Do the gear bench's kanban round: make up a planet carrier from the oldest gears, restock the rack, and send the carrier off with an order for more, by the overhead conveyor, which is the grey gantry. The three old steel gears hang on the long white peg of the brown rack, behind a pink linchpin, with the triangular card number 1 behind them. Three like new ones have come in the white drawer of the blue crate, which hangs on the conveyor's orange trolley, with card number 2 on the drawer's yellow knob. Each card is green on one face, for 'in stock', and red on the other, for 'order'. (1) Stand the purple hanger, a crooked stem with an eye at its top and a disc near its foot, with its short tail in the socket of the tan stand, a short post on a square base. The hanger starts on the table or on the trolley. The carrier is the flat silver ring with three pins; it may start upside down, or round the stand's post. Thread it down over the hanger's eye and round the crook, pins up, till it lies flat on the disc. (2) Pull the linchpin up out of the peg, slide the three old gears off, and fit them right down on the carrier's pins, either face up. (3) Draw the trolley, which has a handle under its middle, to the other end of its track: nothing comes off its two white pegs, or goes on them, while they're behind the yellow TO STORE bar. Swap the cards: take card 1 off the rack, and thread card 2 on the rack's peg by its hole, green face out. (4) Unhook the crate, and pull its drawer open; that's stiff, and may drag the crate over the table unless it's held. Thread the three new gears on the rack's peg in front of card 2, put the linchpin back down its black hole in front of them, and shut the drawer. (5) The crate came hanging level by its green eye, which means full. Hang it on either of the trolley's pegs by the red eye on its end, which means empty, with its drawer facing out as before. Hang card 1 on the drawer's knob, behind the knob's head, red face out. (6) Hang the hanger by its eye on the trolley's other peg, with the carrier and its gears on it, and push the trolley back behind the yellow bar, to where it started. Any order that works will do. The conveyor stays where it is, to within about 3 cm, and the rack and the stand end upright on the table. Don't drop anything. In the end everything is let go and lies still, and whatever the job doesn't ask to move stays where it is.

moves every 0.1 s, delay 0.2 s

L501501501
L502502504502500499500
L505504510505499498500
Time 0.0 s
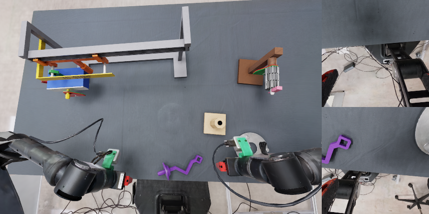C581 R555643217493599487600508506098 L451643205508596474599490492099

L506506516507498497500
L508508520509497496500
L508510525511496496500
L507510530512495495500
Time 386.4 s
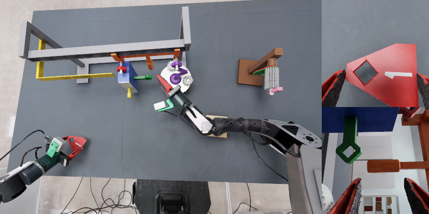C581 R491633297434500575501400501045 L393667236529582550580508441080

L545498525521529512490
L549494527523529513490
L551490526524527512490
L550486524524524510490
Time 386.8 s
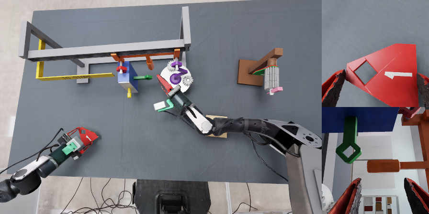C581 R491633297434500575501400501045 L408666246535572559546542422080

L544485520522520509490
L535486515517514506490
L523490509511508503490
L511496503505504501490
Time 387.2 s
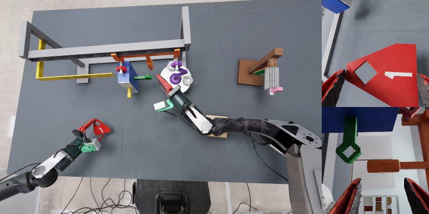C581 R491633297434500575501400501045 L424660254544558568517569430080

L504499500
hold
hold
hold
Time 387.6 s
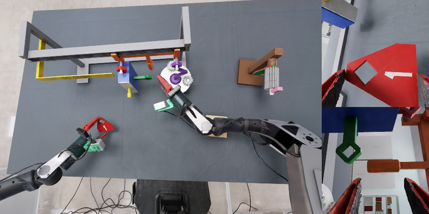C581 R491633297434500575501400501045 L426659255546556569514572432080

L504501503502501502490
L513501512510505506490
L527500524519510510490
L541499531526513512490
L552494534530513513490
L558490530532512512490
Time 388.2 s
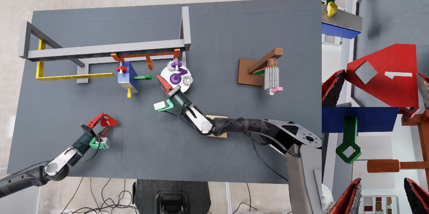C581 R491633297434500575501400501045 L434657263547544576495588453080

L558485524530509509490
L549486516524506507490
L534491508514504503490
L517497502505502501490
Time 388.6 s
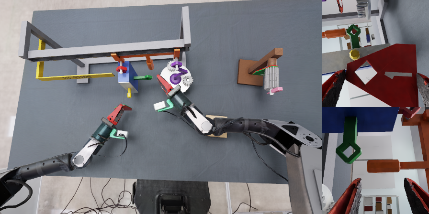C581 R491633297434500575501400501045 L453651274552518583475597495080

L504501500
hold
L499502500
L499502500
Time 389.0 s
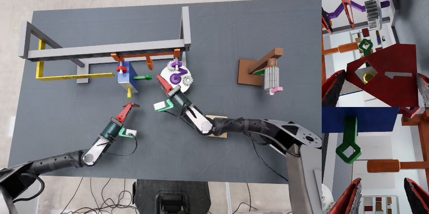C581 R491633297434500575501400501045 L458650274554514583474597501080

L498501500
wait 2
L498501503
L495499511501498500490
L494498514
L497496510
L499496504
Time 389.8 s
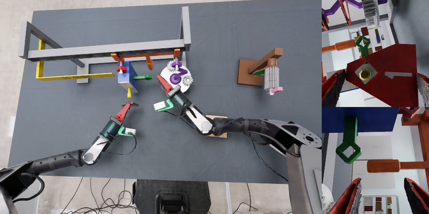C581 R491633297434500575501400501045 L456651277552514584473596500080

L500498502
L501498502
L501498501
L501498501
L501498501
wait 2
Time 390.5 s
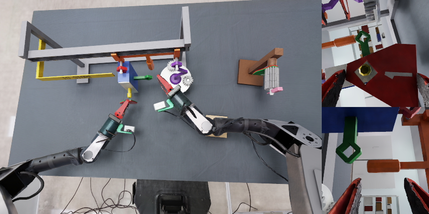C581 R491633297434500575501400501045 L455650278552514584473596501080

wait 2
L502499500
L504499500499501500490
L503499504
L502498508
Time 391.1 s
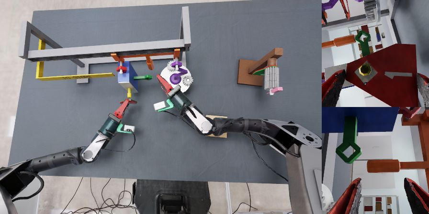C581 R491633297434500575501400501045 L455651278552515584473596500080

L501498510
L501499510
L501500509
L501499507
